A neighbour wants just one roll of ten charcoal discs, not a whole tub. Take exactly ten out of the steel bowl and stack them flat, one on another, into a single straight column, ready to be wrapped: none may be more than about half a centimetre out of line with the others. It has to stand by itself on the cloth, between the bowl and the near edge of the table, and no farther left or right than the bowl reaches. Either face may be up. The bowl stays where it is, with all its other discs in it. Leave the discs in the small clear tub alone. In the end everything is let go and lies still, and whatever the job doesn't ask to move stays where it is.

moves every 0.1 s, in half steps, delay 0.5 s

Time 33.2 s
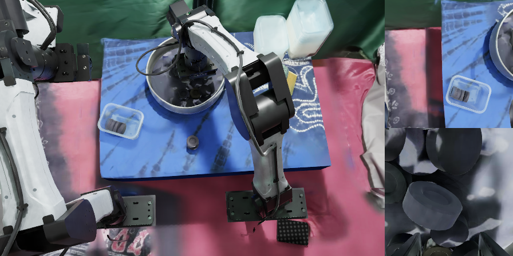C572 R501708352501600498597499523046 L434644331499589545600499503098

R499520498
R501514497
R499508498500498500478
R499506498497498499478
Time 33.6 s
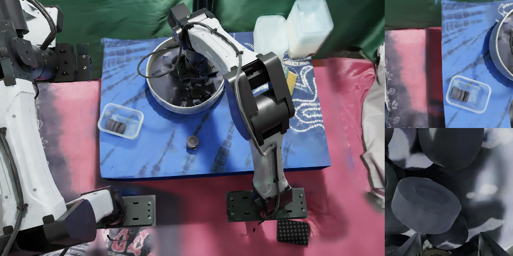C572 R501709352502600497597499523046 L434644331499589545600499503098

R501504497497498499490
R499504498497498499495
R499504498497498499495
R499504498498498501494
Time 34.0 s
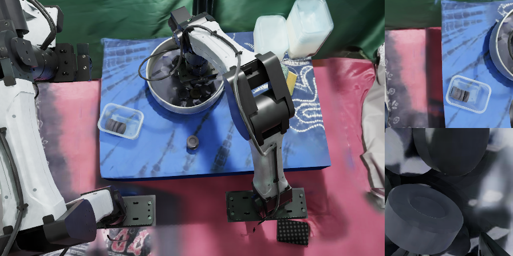C572 R501712352502600498597499523034 L434644331499589545600499503098

R494470507503498503504
R490438516509498505500
R488410508511492506500
R485390500514486507500
R485392443509466505500
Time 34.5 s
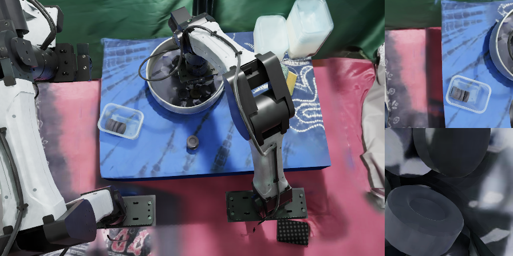C572 R501712352502600498597499524030 L434644331499589545600499503098

R482398398507448506500
R475434353504430505500
R474474332502422504500
R479518343501430502500
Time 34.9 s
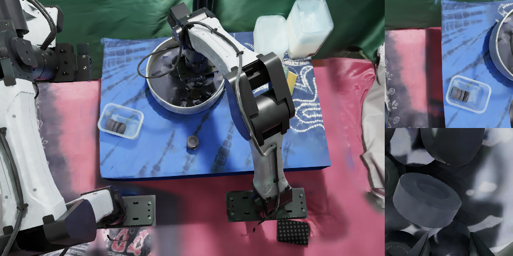C572 R502705350503600495596498526030 L434644331499589545600499503098

R482542363504438505500
R488542406502460505500
R494532439502476504500
R492510473502490505500
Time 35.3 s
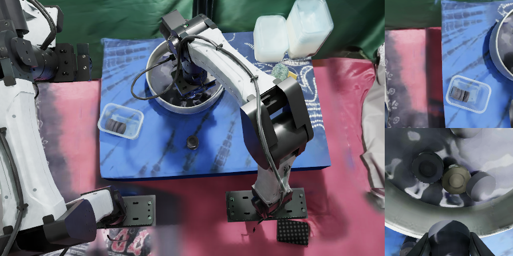C572 R500695329504600496584499555030 L434644331499589545600499503098

R493498485504494505500
R490488493505496506500
R491488495505496506500
R493488494505498506500
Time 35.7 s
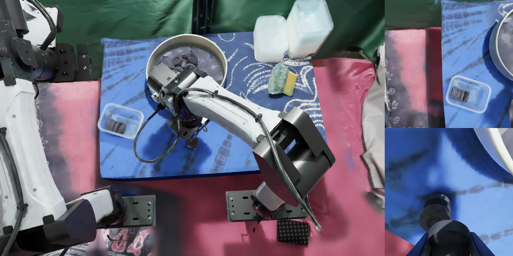C572 R499703311505600497567499575030 L434644331499589545600499503098

R493488494504498505500
R494490496
R497496499
hold
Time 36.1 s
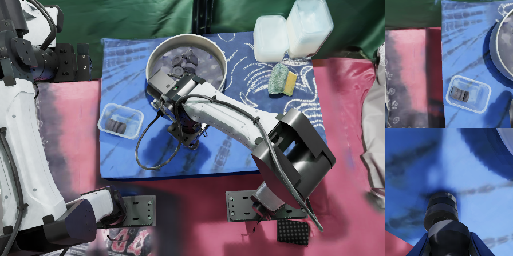C572 R499704309505600497565499576030 L434644331499589545600499503098

hold
hold
hold
hold
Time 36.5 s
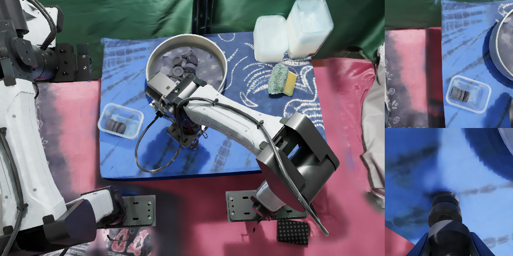C572 R498703309503600498564499577030 L434644331499589545600499503098

R500514496
R504528489
R508532488
R508530490
R502518495
R503510497
R501504497
R502504499
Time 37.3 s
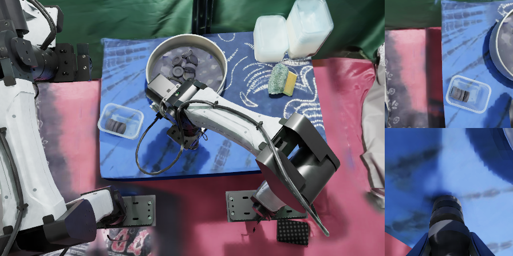C572 R498706308503600499564499577030 L434644331499589545600499503098

R502504499
R502504499
R502504499
R502504499
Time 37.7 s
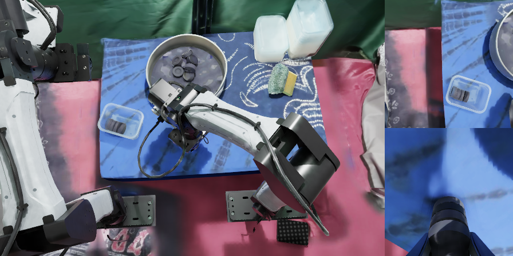C572 R498708308502600499564499577030 L434644331499589545600499503098

R502504499498500501525
R502504499498500501525
R502504499500500500513
hold
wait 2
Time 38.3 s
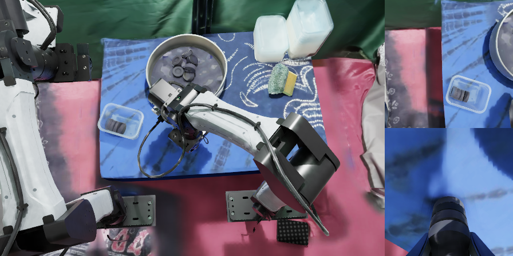C572 R498708307502600499564499577041 L434644331499589545600499503098

R492474506501500502500
R486450513502500505500
R478420548505482506500
R468402585507464510500
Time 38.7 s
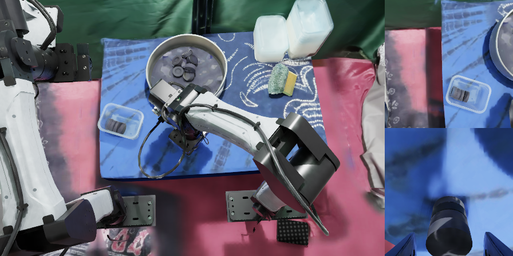C572 R499708307502600499564499577054 L434644331499589545600499503098

R470416622505438506492
R475446639501416502492
R481484632497412499495
R482504620498416501500
R486512585498438501500
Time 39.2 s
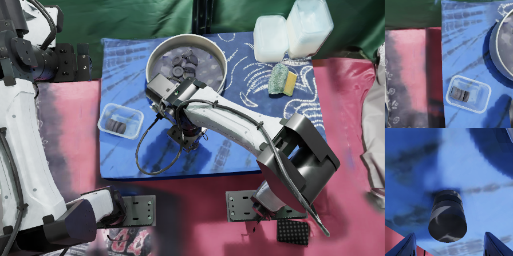C572 R497699312502600500561499579054 L434644331499589545600499503098

R490512560499456503500
R494502531501472502500
R496494520501484502500
R498492514501490502500
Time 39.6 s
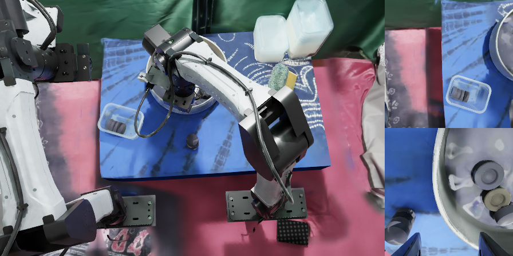C572 R494694334502600499530500595046 L434644331499589545600499503098

R498492514
R499494512
R499494512
R500496509
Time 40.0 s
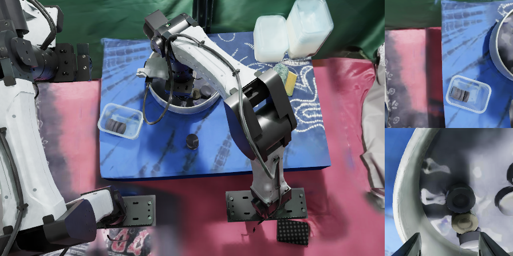C572 R493697339502600499514501599046 L434644331499589545600499503098

R501498506
hold
hold
hold
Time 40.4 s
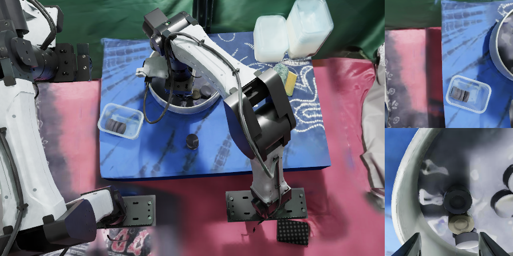C572 R493696341502600499511501599046 L434644331499589545600499503098

hold
R496524502
R496548506
R499572503
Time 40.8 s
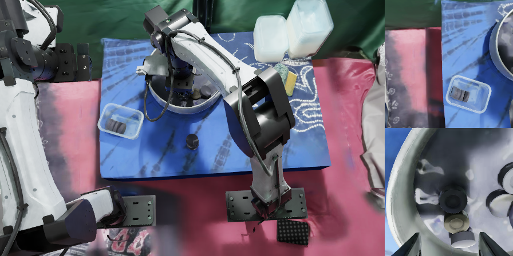C572 R493696341502600499511501599046 L434644331499589545600499503098

R507586490495502498500
R509564487494502496500
R510536484494500496500
R508516488
R507512490
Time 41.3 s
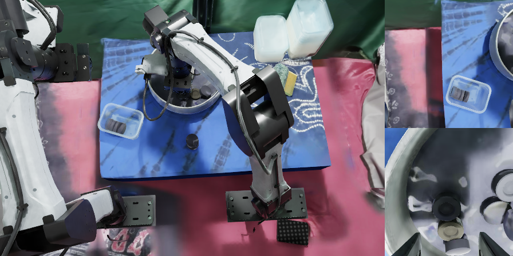C572 R491700344500600502511498599046 L434644331499589545600499503098

R507512490
R507512490
R505510491
R502504495
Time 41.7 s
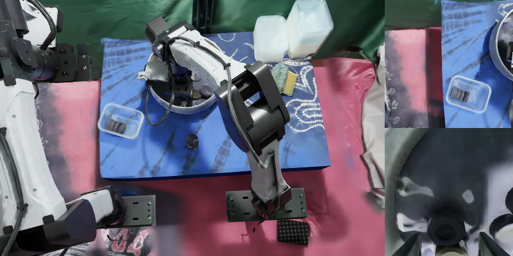C572 R492707343501600500511500599046 L434644331499589545600499503098

R501512497
R499522498
R501522497
R501516497
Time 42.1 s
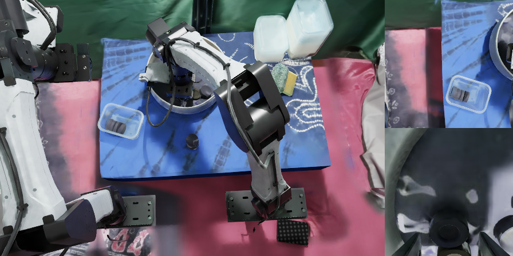C572 R492708342502600499511501599046 L434644331499589545600499503098

R501510497499502498479
R501510497499500498479
R501508497499500498490
R501508497499500498494
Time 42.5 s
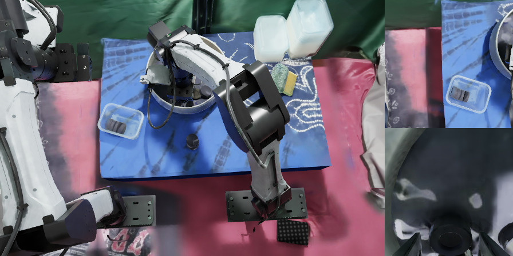C572 R492711342501600499511500599046 L434644331499589545600499503098

R501508497499502498494
R501508497499502498494
R496478506503500503504
R491448513507500506500
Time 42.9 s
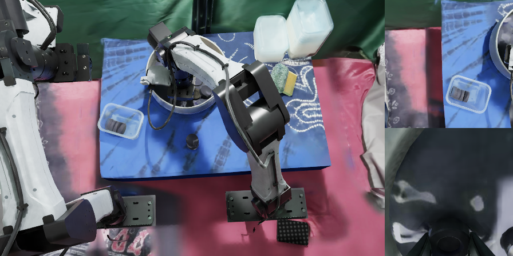C572 R492711342501600500511500599031 L434644331499589545600499503098

R492422510510500507500
R489400509510498508500
R498388472510496507500
R506382436506492504500
R512412396506488504500
R509450366504484505500
R513498364503488501500
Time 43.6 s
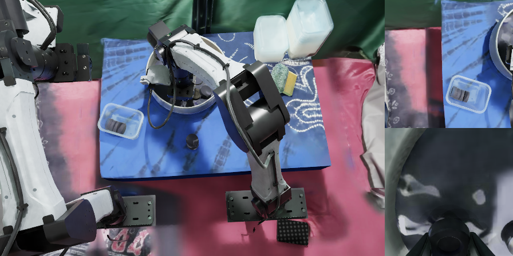C572 R493707341503600498511502599031 L434644331499589545600499503098

R512524382503492503500
R507526420
R505518447
R496502477504504505500
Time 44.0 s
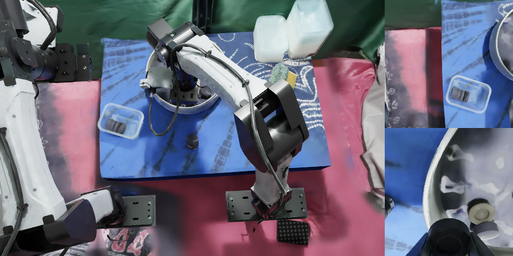C572 R497695326503600498504502600031 L434644331499589545600499503098

R494490487504504505500
R491484495504502505500
R491482495504502505500
R491484495504502505500
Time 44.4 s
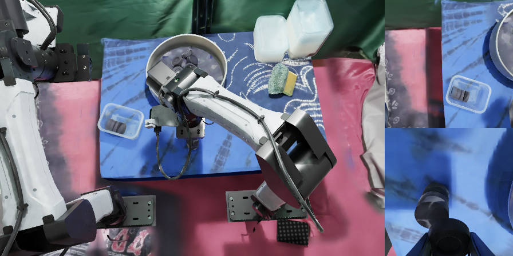C572 R499701311504600498499502600031 L434644331499589545600499503098

R489484496504502505500
R493486499
R496490500
R496492502
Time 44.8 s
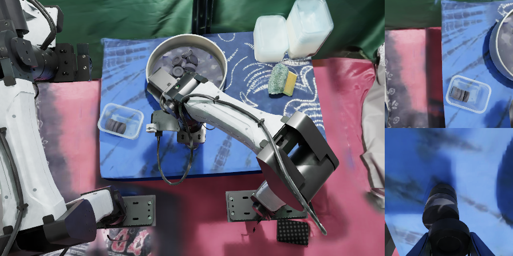C572 R500702310504600498500502600031 L434644331499589545600499503098

R498494501
R497496503
R497496503
R497496503
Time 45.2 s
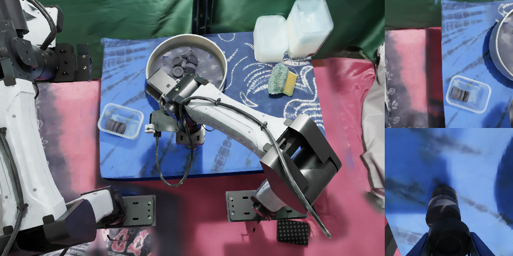C572 R499700309502600499501501600031 L434644331499589545600499503098

R497496503
R497496503
R497496503
hold
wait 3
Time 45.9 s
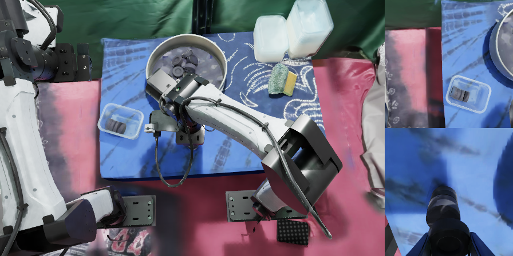C572 R498700309502600499501500600031 L434644331499589545600499503098

R504512494
R508526488
R510534484
R515540480
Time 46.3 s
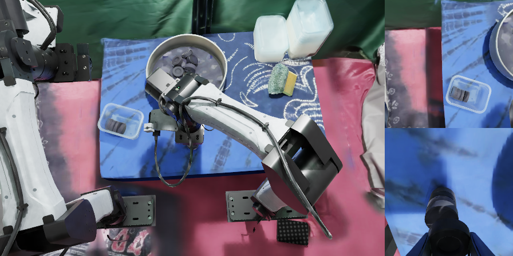C572 R498700310501600500501500600031 L434644331499589545600499503098

R514532483
R514522487
R510518489
R510516489
R510516489
R510516489
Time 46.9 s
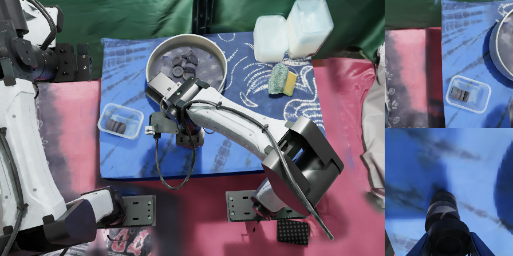C572 R498703309500600501500499600031 L434644331499589545600499503098

R507512492
R505508496
R504504498500500500524
R502502499500500500524
R500500500500500500514
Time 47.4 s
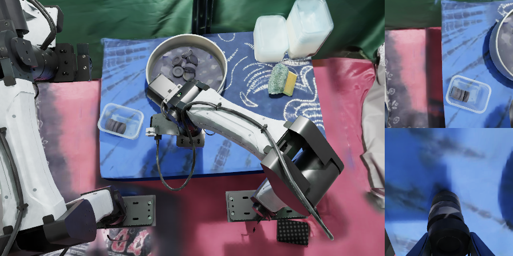C572 R499704308501600500501500600031 L434644331499589545600499503098

hold
hold
hold
R494474507503500503500
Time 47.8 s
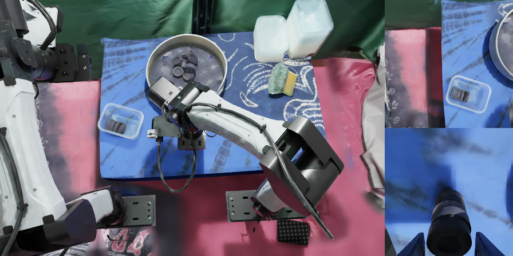C572 R500705307502600499501501600053 L434644331499589545600499503098

R486450513504500505500
R487426548505486506496
R488414585507474506500
R501438623503454503490
R512470642501438497492
R518508635497434493495
R517526620495434494500
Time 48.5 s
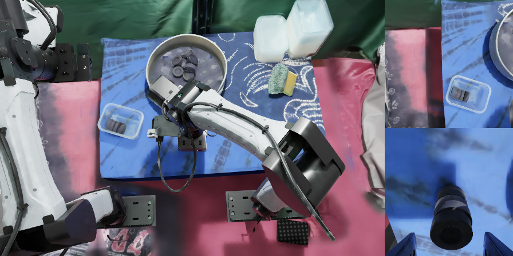C572 R499700308502600500500500600053 L434644331499589545600499503098

R513528586496448495500
R512526560498464496500
R508514536499476498500
R505506524499486498500
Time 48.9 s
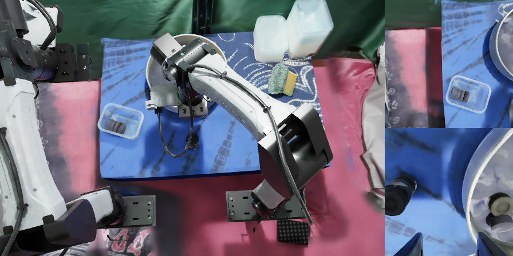C572 R499692329500600502481498598043 L434644331499589545600499503098

R505504520500492500500
R506504517
R506504517
R506504517
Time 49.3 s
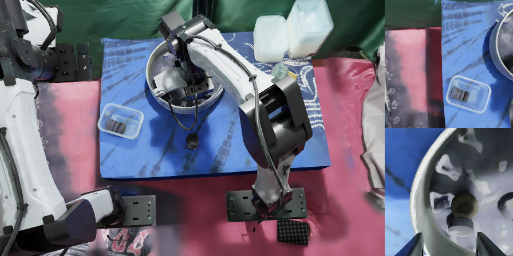C572 R501696338501600499462501593042 L434644331499589545600499503098

R504504514
R502504505
hold
hold
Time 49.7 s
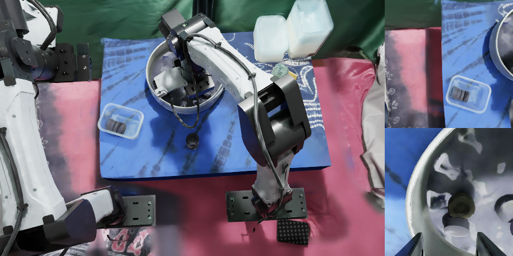C572 R501696339501600499460501592042 L434644331499589545600499503098

hold
hold
hold
R499524507
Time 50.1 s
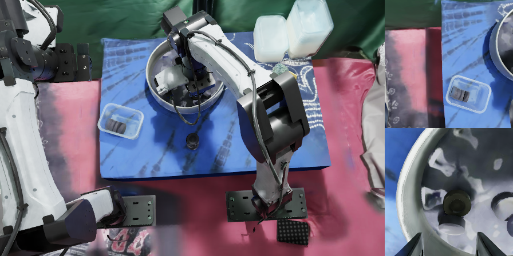C572 R501696341501600499459501591042 L434644331499589545600499503098

R498548514
R501568511
R509580496495500494500
R511560486493500494500
R512536483493500494500
R510518484496500495500
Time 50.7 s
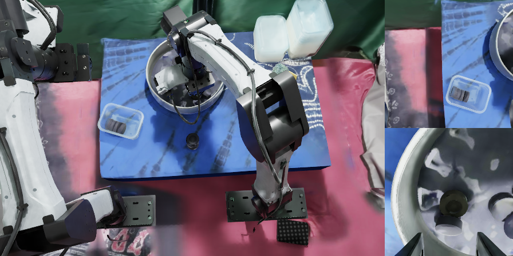C572 R500698344500600502459498591042 L434644331499589545600499503098

R509514487
R509514487
R509514487
R508510490
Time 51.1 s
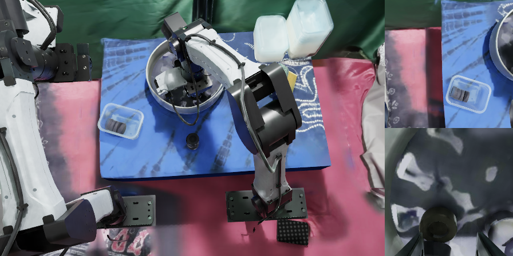C572 R500707345500600501459499591042 L434644331499589545600499503098

R504504494
R501514497
R499524498
R501522497
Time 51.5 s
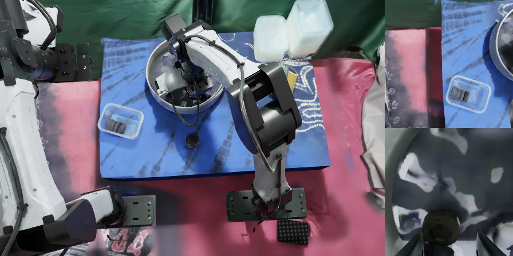C572 R501708344501600500459501591042 L434644331499589545600499503098

R502518495
R501510497497500499482
R501508497497500499482
R499506498497500499492
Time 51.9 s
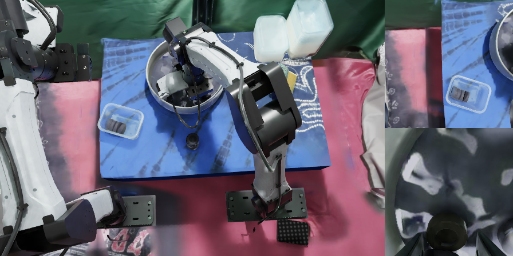C572 R501710344501600500459500591042 L434644331499589545600499503098

R499504498499500498494
R499504498499500498494
R499506498497500499494
R486488504501500502504
